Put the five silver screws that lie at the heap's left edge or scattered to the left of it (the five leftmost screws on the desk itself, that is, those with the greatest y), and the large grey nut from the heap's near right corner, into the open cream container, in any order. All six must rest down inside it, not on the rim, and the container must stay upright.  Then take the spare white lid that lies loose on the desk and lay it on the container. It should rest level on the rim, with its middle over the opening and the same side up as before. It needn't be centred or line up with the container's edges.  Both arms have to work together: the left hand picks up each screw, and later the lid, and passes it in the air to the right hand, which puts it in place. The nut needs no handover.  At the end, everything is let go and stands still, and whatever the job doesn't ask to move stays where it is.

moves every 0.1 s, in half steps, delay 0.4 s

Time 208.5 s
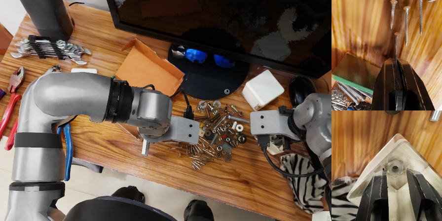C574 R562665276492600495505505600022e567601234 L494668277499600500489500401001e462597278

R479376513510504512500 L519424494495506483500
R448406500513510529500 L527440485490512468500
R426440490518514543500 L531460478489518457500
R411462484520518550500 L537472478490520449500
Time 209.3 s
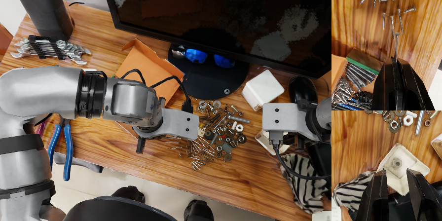C574 R554646272474596502514501599022e570593225 L497656274520597490483493402001e451592276

R408464487522516552500 L542466479493520445500
R408464487522516552500 L543462478495520445500
R408464487522516552500 L540464475493520444500
R408468489522516550500 L537466476494520447500
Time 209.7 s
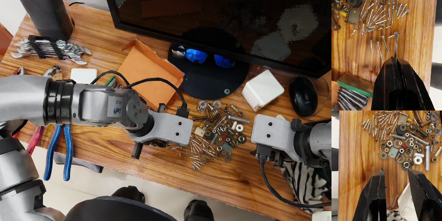C574 R541644267451586513526501597026e571592217 L501655269543588480474490404001e441596274

R409476491521516548500 L534466481495518451500
R424490505516512531500 L523474493501512468500
R439500519511506515500 L515480500503506484500
R467500521508502504500 L509484501506504492500
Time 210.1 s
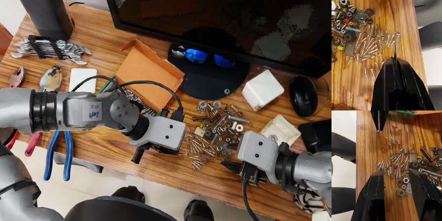C574 R524642262428563528538502592027e572592211 L507651264567566467462492408001e434603271

R492500513e502518506 L506488500505502494500
R503494510e501508496 L506488500503502495500
R499488511508498498500 L504490501
R498484513510496499500 L504490501
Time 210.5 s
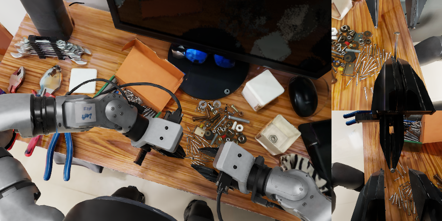C574 R513642262421551535543504590027e572595211 L509649263573557463458496409001e433606270

R499488509506498500500 L504490501
R499488511506498500500 L504490501
R501488510506500498500 L504490501
R501490510506500498500 L504492501
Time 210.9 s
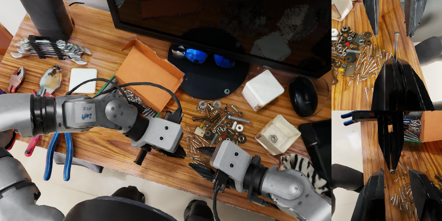C574 R513643262422551536544504590027e572597212 L510649263573557463458497410001e433606270

R501490510506500498500 L502494499
R501488510506500500500
R499488511506500500500
R499488511508500500500
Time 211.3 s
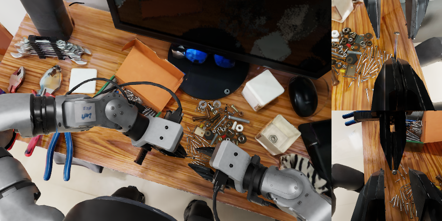C574 R513643262422551535543504590027e572597212 L510649263574557463457497410001e433606270

R499488511506500500500
R499488509506498500500
R500490508506498498500
R501490510506500498500
R501490510506500498500
R501488510506500498500
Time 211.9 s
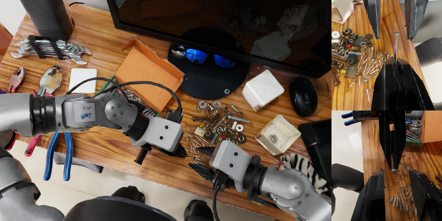C574 R513643262422551535544504590027e572597212 L510648263574556463457498410001e433606270

R499488511508498500500
R499488511508500500500
R497492505508500500485
R497494497506500500485
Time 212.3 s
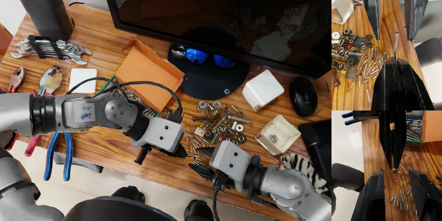C574 R513643262422551535543505590027e572597212 L510648263574556463457498410001e433606270

R497494497506498498478
R499492503506498498485
R499492504
R499492504
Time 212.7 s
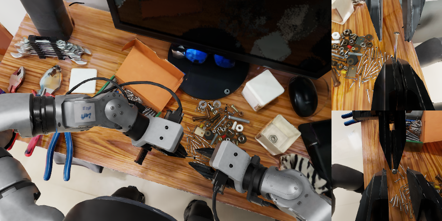C574 R513643262422551536544504590019e572597212 L510648263574556463457498410001e433606270

R497492505
R497492505 L500500500500500500514
R499492504 L501500502500500500512
R499492504 L501500502500500500508
R500492506
R500492506
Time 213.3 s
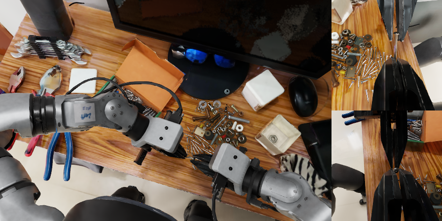C574 R512643261422551536544504590005e572597211 L510648263574556463456498410004e433606270

R500492506
R519482500503500497496 L484504509502496506500
R541472496 L470506518503494510500
R564476511497498482496 L463514524505486524500
R577482531491498471496 L467524523506482534500
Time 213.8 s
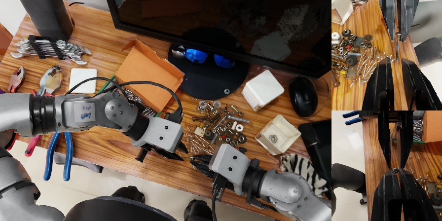C574 R512643261422551536544504590005e572597211 L510648263574556463456498410012e432605270

R589490543486500461496 L467530523506478540500
R596496545482504457496 L467532523504474541500
R598496547484504457496 L468536518505474542500
R601498548484504455496 L471538515505474542500
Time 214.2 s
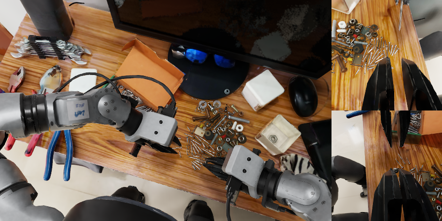C574 R520641260425557533542503591005e572592208 L506648267571563470462499408012e431603269

R603496549486504454496 L472542511505474542500
R603494549486504454496 L474544510505474544500
R605494547486506454496 L477542507504474541500e548516525
R604494545486506454496 L481540506504476539500e546522521
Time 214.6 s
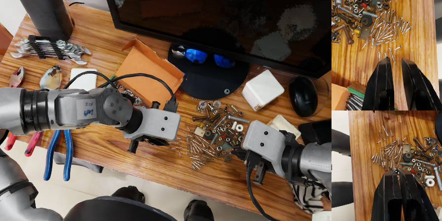C574 R534642266440577523541505591005e572592213 L502653272558579484476498403012e434600270

R587490538490506461496e488506543 L485522507503484522500
R570488530495504470496e490504535 L489508504502492512500
R543484524501504483496 L490504503499494504500
R521480521506502492496 L494504500
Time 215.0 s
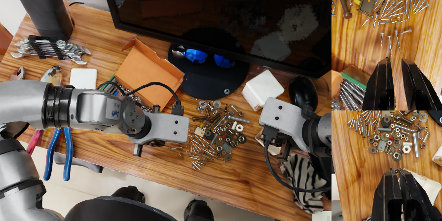C574 R552643274465593510540505591005e571593223 L499660274537593495491499400012e442600274

R509482516507502496496 L496504499
R505480515508500498496 L496504499
R503480516510500497496 L497504499
R503480516510500497496 L497504499
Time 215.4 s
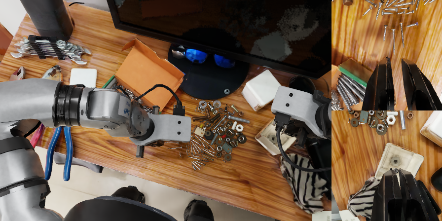C574 R560644276476597505542506591005e569594228 L498661274534594497494499400012e444602275

R501480516510500497496 L497504499
R503480516508500500496 L495504497
R503480516508500500496 L495504497
R503480516508500500496 L495502497
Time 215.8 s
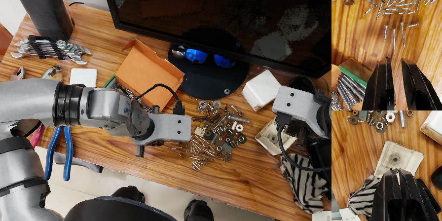C574 R560644276477597505542505590005e569595228 L498661274534594497495499400012e444602275

R503482516508502498496 L496502499
R503482516508500498496 L496502499
R503482516508500498496 L496504499
R501480516510500497496 L496502499
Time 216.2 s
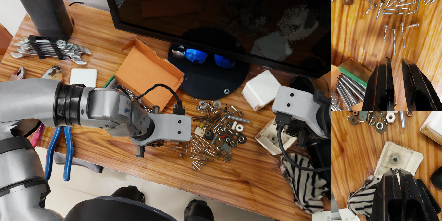C574 R560644276477597505542506591005e569595228 L498661274534594497495499400012e444602276

R501480516510500499496 L496502499
R503498518510500499496 L504516499501496502500
R508516518508500500496 L512528498501492502500
R504536520508500500496 L512532498499492503500
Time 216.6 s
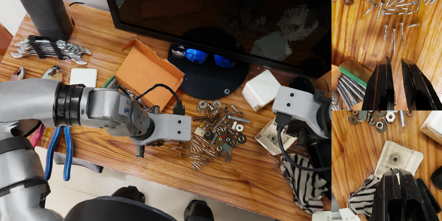C574 R560644276477597504542506590005e569595228 L498661274534594497495499400012e445602276

R504546520508500500496 L506530500499494503500
R503538518508502500496 L501526502
R503526518510502499496 L499526503
R503506518510500497496 L492520502
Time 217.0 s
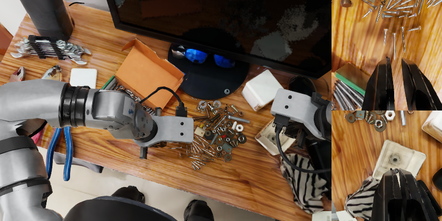C574 R561648276477597505542506591005e569596228 L500664274534594499496500400012e446604276

R502492518508500498496 L491518497
R502484518508500500514 L491512497501500502488
R502484518508500500507 L491510499501500502488
R502484518508500500500 L490510495
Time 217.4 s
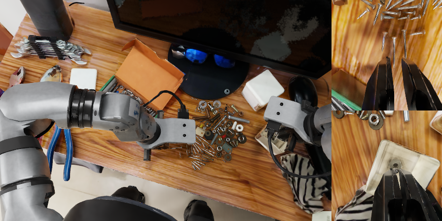C574 R561657276477597505542505590005e569600229 L501668274533594498499498400012e447606276

R501484516508500500500 L490510495
R501484516506502500500 L490510495
R501484516506500500500 L490510495
R503460516508502498500 L494486495
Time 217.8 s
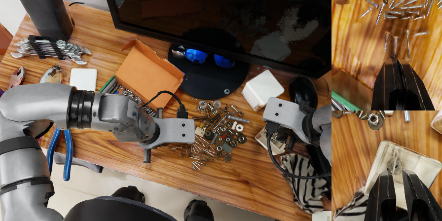C574 R561658276477597505542505591012e569601229 L501668274535594500499500400001e447607276

R503434516508500498500 L497464497496502501500
R482414508513502508500 L507448487494512487500
R458410500517500520500 L519444479491520471500
R427432489521500535500 L525452473492528461500e455506483
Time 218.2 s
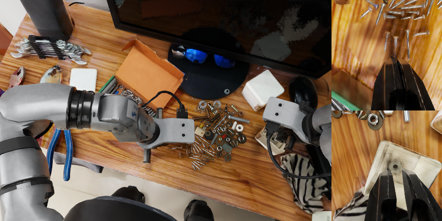C574 R561657276477597505542505590012e569600228 L501668274534594500499500400001e446606276

R409456484526498542500 L530458474493530456500e454516481
R399470479529500545505 L530460476495532456500
R396468482531498547505 L533456477496532455500
R395464485533498546506 L530458476496532455500
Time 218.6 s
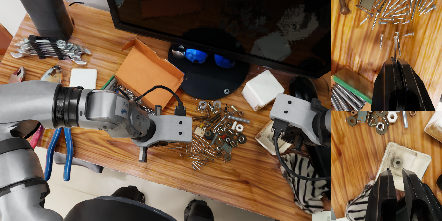C574 R558647274472596509543504590012e570596224 L501661272542590493493495400001e442604275

R397464484533498546500 L528458475495532456500
R398464484533498546505 L524462478495530458500
R398466484533498546500 L524464482496526461500
R402472489530498543500 L514476491499516475500
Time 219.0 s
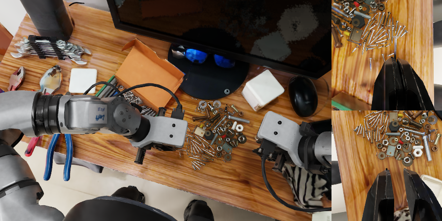C574 R543646267449584520544506590016e572594214 L506655268561576479475493403001e435607271

R407482491526500538500 L508486498501506489500
R428494506518500524500 L504492499
R448504516511498509500e505550517 L502496499
R476504518508500500500e502536512 L501496497
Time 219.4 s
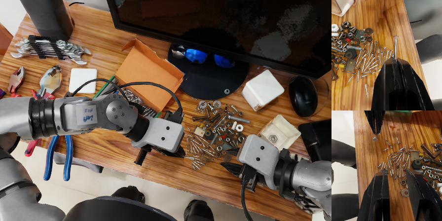C574 R526644261429564531543505590020e572594208 L510649264573559465459497409001e432609269

R495496516507502496500
R504488513509500495500
R503490510507500496500
R501490510508498498500
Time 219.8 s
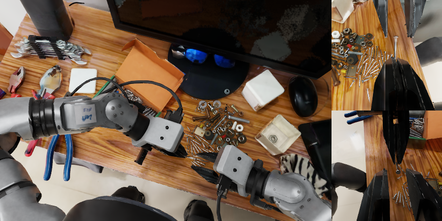C574 R513645261420550535543506590021e573600209 L510648263574557464457498410001e432610269

R501490510508498498500
R501490510506500498500
R501490510506500498500
R501490510506500498500
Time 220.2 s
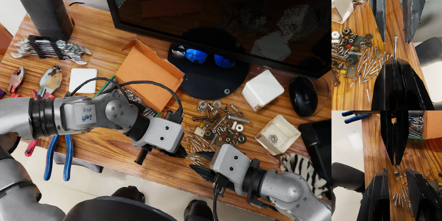C574 R513645261421551536544505590021e573602209 L510648263574557464457498410001e432610269

R501488510506500498500
R501488510508500498500
R501488510506500498500
R501488510506500498500
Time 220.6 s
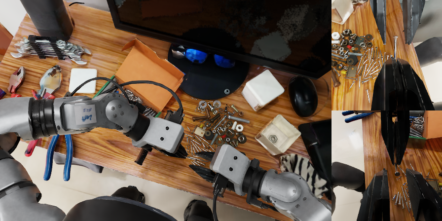C574 R513645261421551535543505590021e573602209 L510648263574557464457498410001e432610269

R501490510506500498500
R501490510506500500500
R501488510506500500500
R500494506506500500492
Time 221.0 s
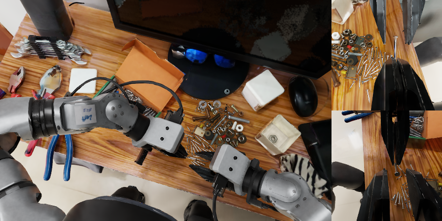C574 R513645261422551535543504590021e573602209 L510648263574557464457498410001e432610269

R501500502506500500492
R501498502506498498482
R502496506506498498485
R500494506
